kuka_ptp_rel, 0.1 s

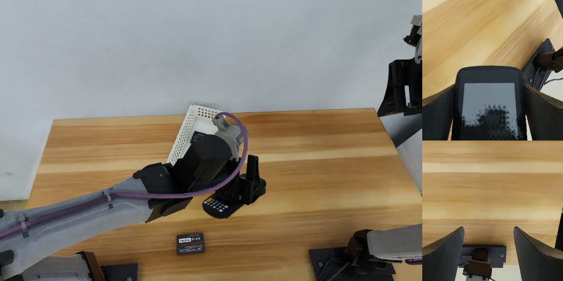R joints -11 84 111 -88 -5 -10, 269 -373 323, 48 0 -88, 0 -100 0, 59. L joints -61 82 54 -3 5 -38, 172 -55 182, 33 -79 -51, -57 -60 56, 75. Camera -47 72 742, 52 -7 -85, -8 -100 4

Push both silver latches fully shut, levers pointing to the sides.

R: GRIP(59.7)
L: PTP_REL {A1 -1.18, A2 1.09, A3 -1.61, A4 3.80, A5 -2.90, A6 2.67}
L: GRIP(33.8)
